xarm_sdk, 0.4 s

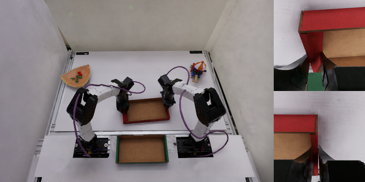R 247 -168 4, 10 1 -99, 9 -100 0, 8. L 210 115 16, -3 -5 -100, 6 -100 5, 23. Camera -181 18 937, 51 1 -86, 0 -100 -1
right.set_servo_cartesian([246.8, -167.6, 4.4, -179.9, -5.9, 5.1])
right.set_gripper_position(81)
left.set_servo_cartesian([210.0, 115.0, 15.7, 177.2, 1.9, 3.6])
left.set_gripper_position(221)

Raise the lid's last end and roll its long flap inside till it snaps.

right.set_servo_cartesian([246.5, -166.7, 4.4, -179.6, -5.7, 4.9])
right.set_gripper_position(0)
left.set_servo_cartesian([217.6, 118.6, -1.3, 180.2, -0.2, 5.0])
left.set_gripper_position(176)
